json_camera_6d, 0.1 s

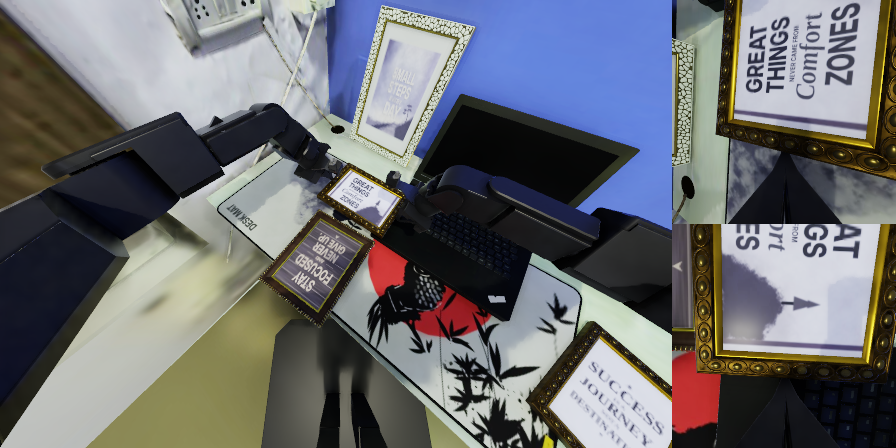R 168 -14 521, -31 31 90, 54 -72 44, 0. L -19 -135 578, 51 32 80, -49 87 -3, 0. Base. Camera 495, -1 -50 -86
{"right": {"position": [0.168, -0.014, 0.521], "rotation": [-0.781, -0.622, -0.054, 0.542, -0.718, 0.437], "gripper": 0.000}, "left": {"position": [-0.019, -0.135, 0.578], "rotation": [0.704, 0.379, -0.600, -0.492, 0.870, -0.029], "gripper": 0.000}, "base": [0.000, 0.000, 0.000]}

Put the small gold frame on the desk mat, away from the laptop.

{"right": {"position": [0.149, -0.035, 0.531], "rotation": [-0.792, -0.606, -0.079, 0.517, -0.734, 0.440], "gripper": 0.000}, "left": {"position": [-0.044, -0.145, 0.585], "rotation": [0.733, 0.354, -0.581, -0.455, 0.890, -0.033], "gripper": 0.000}, "base": [0.000, 0.000, -0.002]}
